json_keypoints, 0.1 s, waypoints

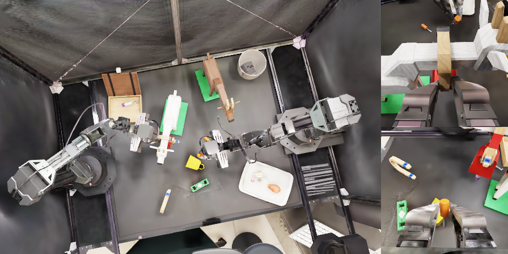R -28 -3 147, -6 76 -64, 100 5 -3, 13. L 71 150 176, -29 -66 -69, -91 40 -1, 13. Camera -89 61 1346, 15 -4 -99, -19 -98 1
{"right": {"points": [-21.4, -94.2, 224.1, -44.4, -3.4, 147.3, -11.7, -1.8, 146.3]}, "left": {"points": [105.3, 229.9, 259.0, 55.4, 156.9, 176.2, 85.8, 143.5, 176.4]}}

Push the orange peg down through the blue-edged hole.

{"right": {"points": [-16.0, -92.2, 226.0, -31.2, 3.5, 154.5, -11.3, 4.2, 153.9]}, "left": {"points": [104.2, 229.9, 258.6, 61.1, 154.0, 175.7, 79.5, 146.1, 175.8]}}
